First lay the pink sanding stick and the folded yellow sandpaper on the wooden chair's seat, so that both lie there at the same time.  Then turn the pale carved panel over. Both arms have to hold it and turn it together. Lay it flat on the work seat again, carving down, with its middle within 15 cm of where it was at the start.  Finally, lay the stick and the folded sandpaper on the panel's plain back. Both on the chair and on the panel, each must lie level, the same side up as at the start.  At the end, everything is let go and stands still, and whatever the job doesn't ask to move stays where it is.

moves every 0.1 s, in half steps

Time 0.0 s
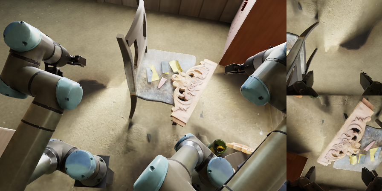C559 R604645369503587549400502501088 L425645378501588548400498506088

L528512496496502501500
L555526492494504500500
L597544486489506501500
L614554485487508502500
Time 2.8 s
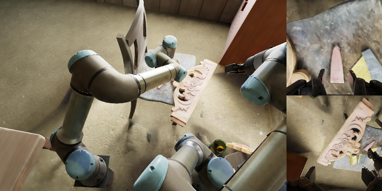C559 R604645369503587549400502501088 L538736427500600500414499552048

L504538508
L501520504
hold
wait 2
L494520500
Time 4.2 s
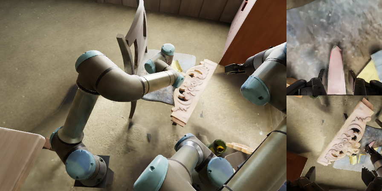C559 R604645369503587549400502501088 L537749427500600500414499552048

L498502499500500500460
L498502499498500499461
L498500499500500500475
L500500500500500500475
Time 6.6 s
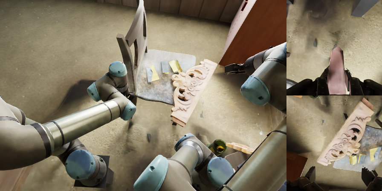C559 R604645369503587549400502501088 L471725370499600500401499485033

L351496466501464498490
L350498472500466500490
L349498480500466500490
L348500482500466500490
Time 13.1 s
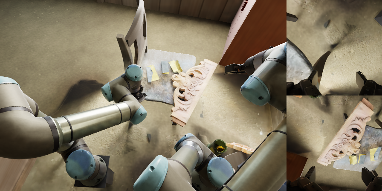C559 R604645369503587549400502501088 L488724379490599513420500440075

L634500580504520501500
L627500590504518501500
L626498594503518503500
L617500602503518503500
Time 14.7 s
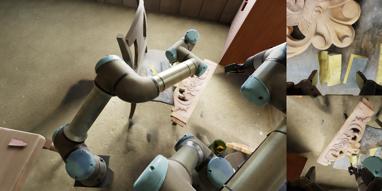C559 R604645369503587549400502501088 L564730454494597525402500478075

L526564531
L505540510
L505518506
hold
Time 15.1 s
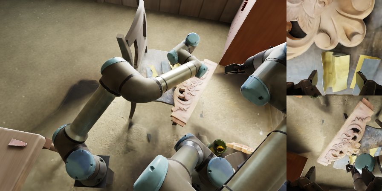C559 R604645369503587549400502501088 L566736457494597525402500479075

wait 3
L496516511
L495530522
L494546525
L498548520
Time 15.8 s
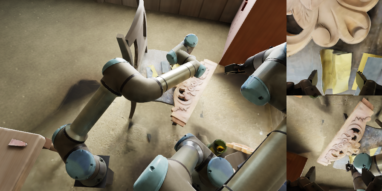C559 R604645369503587549400502501088 L565742460494597525402500479075

L497548516
L498542514
L497532510
L498524506
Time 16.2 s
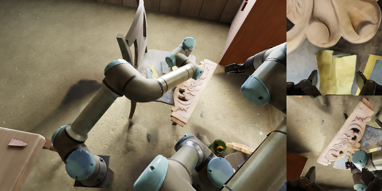C559 R604645369503587549400502501088 L565749462494597525402500479075

L499512502
L500506500
L500502500500500500477
L500502500500500500477
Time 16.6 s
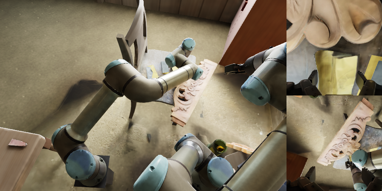C559 R604645369503587549400502501088 L565750462494597525402500479070

L500500500500500500478
L500502500500500500487
L500500500500500500487
L500500500500500500487
L500476500
L500450500
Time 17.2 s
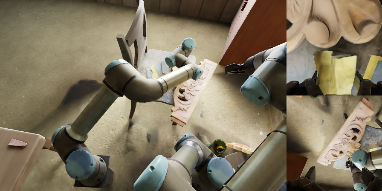C559 R604645369503587549400502501088 L565748462494597525402499479065

L491410489
L484386478503498499490
L455396444503492499490
L436420417500488500490
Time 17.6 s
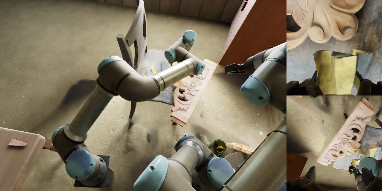C559 R604645369503587549400502501088 L559732456493597525403499476065

L415454390500484500490
L410472384501484498490
L408486379503484499490
L405486380503484499490
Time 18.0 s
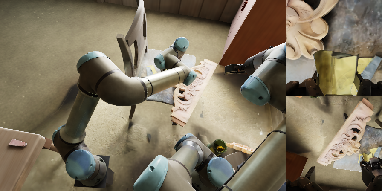C559 R604645369503587549400502501088 L543728435491597524406499467065

L407486381502484501490
L405488380500484500490
L407488381500484500490
L403488382501484498490
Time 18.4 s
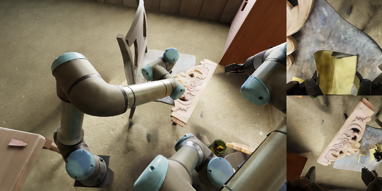C559 R604645369503587549400502501088 L525727414488597523410499457065

L400488385503484499490
L396488390503484499490
L392490395502484501490
L387490400501482498490
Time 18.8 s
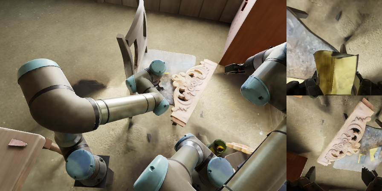C559 R604645369503587549400502501088 L506726394486597522415499448065

L381492406501482498490
L375492411501482498490
L372494420500484500490
L366494425500482500490
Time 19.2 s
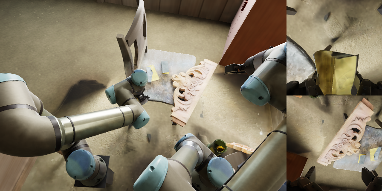C559 R604645369503587549400502501088 L483725378484597520421499439065

L360494438500482500490
L356494445501482498490
L354496457501482498490
L350498464500482500490
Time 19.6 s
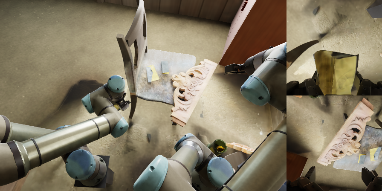C559 R604645369503587549400502501088 L457725368482597518428500430065

L349498474500482500490
L347498481500484500490
L346498483502484501490
L347500481502484501490
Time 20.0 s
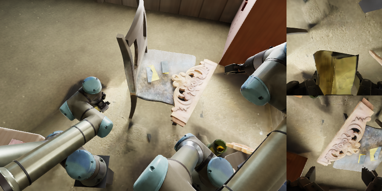C559 R604645369503587549400502501088 L430725364480597516436499423065

L349502474502484501490
L348502469500484500490
L351504460500484500490
L351506454501482498490
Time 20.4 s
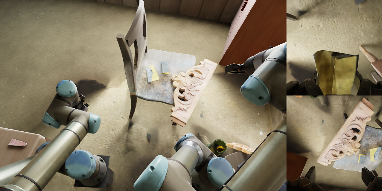C559 R604645369503587549400502501088 L402725359478597514444500417065

L357508443501482498490
L360510438500482500490
L365510430500482500490
L366512425500482500490
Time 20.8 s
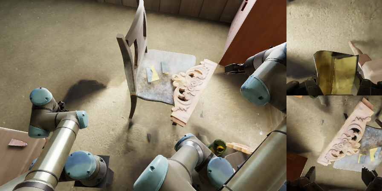C559 R604645369503587549400502501088 L377727347477597512454500411065

L369512415500484500490
L374512413502484501490
L379514406502484501490
L382516402500482500490
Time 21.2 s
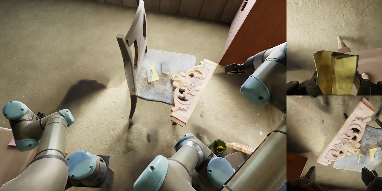C559 R604645369503587549400502501088 L355730331476597510463500407065

L385516399500484500490
L385516397500484500490
L385516397502484501490
L385516397500484500490
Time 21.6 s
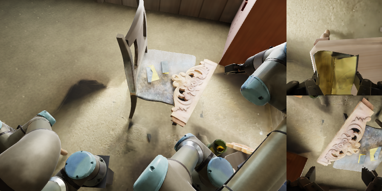C559 R604645369503587549400502501088 L334733312475597507473500404065

L390522403500484500490
L395528406500486500490
L420554429499490502490
L441574448499494502490
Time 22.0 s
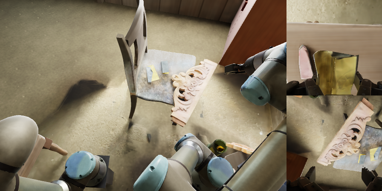C559 R604645369503587549400502501088 L317740297475597505481500402065

L472582475
L482574484
L495548496
L496532499
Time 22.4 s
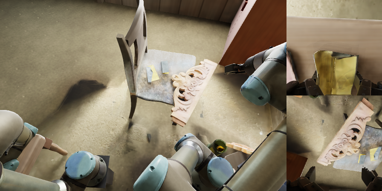C559 R604645369503587549400502501088 L314752294475597504481499402065

L500510500500500500523
L500504500500500500523
L500496500500500500523
L499496502502500501513
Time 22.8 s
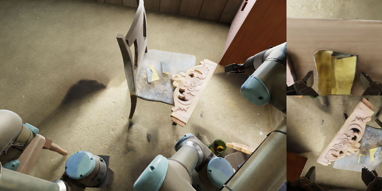C559 R604645369503587549400502501088 L314754294475597504481499402087

L497496501
L497498501
hold
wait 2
L507470504
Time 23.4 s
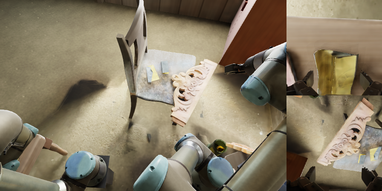C559 R604645369503587549400502501088 L314753294475597505481500402087

L514440509498498499500
L539408531497496497500
L557400547495494494500
L585412570494492492500
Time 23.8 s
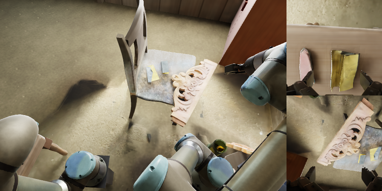C559 R604645369503587549400502501088 L322738300477597502484498401087

L601430578490488493500
L618458585487486496474
L622472584484484499474
L628492580482484505475
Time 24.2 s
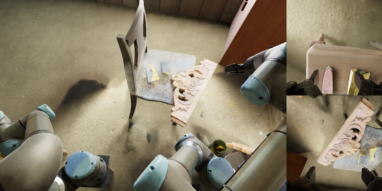C559 R604645369503587549400502501088 L342730315480598492493490401065

L629498576480484511493
L630508574481488519500
L628510573484492524500
L627514575490498532500
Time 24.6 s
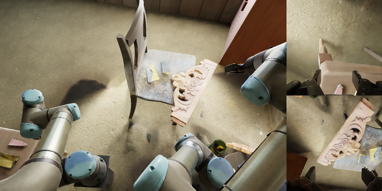C559 R604645369503587549400502501088 L366732328469593479502479402062

L627514575495502536500
R512510514493496508474 L629514576503508539500
R522518530486490517474 L630512574507512538500
R536530545480486525475 L634510567513518538500
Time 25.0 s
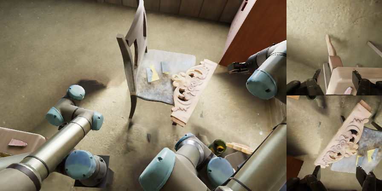C559 R606647372495590544400496498066 L389734341448583483502481402062

R539534550477484528492 L636510561518520537500
R545542556475482532500 L642510549523524534500
R548548561474480536500 L644508543528526532500
R550556562477480539500 L647504533535530530500
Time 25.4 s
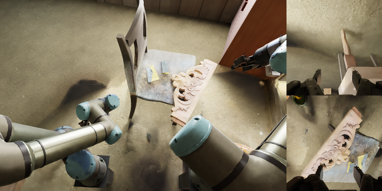C559 R614655382473592528404475489062 L415736350430571503490495401062

R552560562477482539500 L647502531543534530500
R550566562481484540500 L649500528553538525500
R549570564481484542500 L649498526559542520500
R547580563482484545500 L646498523562544509500
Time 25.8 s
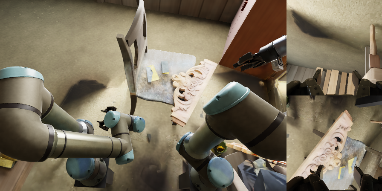C559 R623666393448584513415450484062 L441736355426553541466523409062

R550584562482486545500 L643498519563546505500
R546592560484488545500 L641502517563550494500
R544594560486490546500 L643502513559552491500
R538600558488490546500 L642508509555554484500
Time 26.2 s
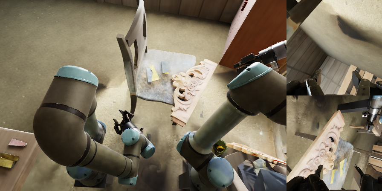C559 R631683404425567500434426484062 L467736359446531578443555439062

R535602555488492545500 L643512505552556481500
R530606551489494543500 L643518505546560474500
R527608548489498543500 L645518505539562470500
R521612546489500541500 L644520507530562463500
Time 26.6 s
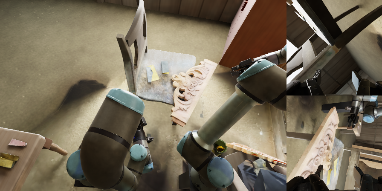C559 R636701413410544494457411488062 L493739360483512598439576480062

R515614545489500541500 L644518507525564460500
R510616543492500539500 L644520509514564456500
R504616541492502537500 L644520509508564454500
R496616541491504535500 L636522515496562453500
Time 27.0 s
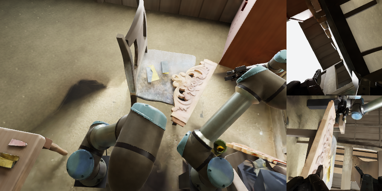C559 R638722421403521493479402493062 L519742361525502597460591508062

R489616541490504532500 L629524517490562453500
R478610543491504529500 L609518521480558456500
R474604544494504525500 L596514522476554457500
R467578544495504517500 L569508520475544465500
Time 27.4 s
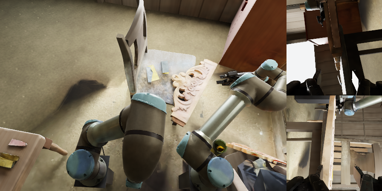C559 R634740429400504495496400499062 L538745365557501582490599506062

R468558542496502511500 L548504519480534471500
R478526524 L522500511490518486500
R491514510 L508500507495506494500
hold
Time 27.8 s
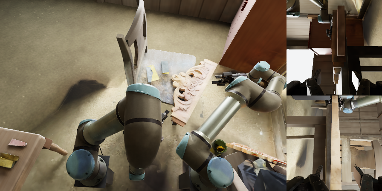C559 R631746433400500495500400500062 L543746367566500575499600500062

hold
hold
hold
R485500508 L520498496
R467500517 L538500491
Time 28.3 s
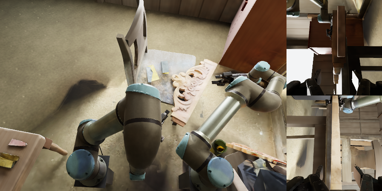C559 R630746433400500495500400500062 L544746366566500575499600500062

R452498525 L556500488
R450496526 L556500488
R460496521 L549500490
R467498517 L538500491
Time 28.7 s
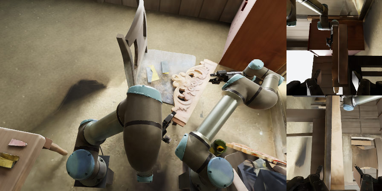C559 R622746438400500495500400500062 L554745364566500575500600500062

R482498509500500500460 L518500495500500500460
R490498505500500500460 L507502498500500500460
R497498501500500500460 L497502501500500500460
R499498502500500500460 L499502502500500500460
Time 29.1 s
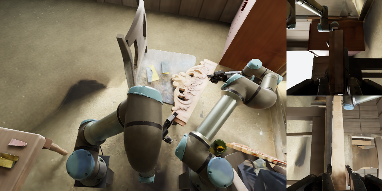C559 R620746438400500495500400500026 L556745364566500575500600500026

R499496502500500500471 L500502500500500500472
R500496500500500500476 L500502500500500500476
R500498500500500500476 L500502500500500500476
R500500500500500500476 L500500500500500500476
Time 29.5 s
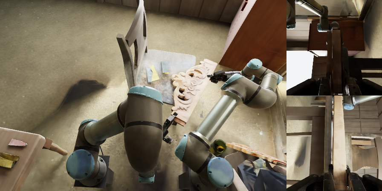C559 R620746438400500495500400500024 L556746364566500575500600500024

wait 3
R501496498 L497496501
R499492496500502500490 L494492500500502500490
R500492485500508500490 L483492501500508500490
R501492477500512500490 L475492500500510500490
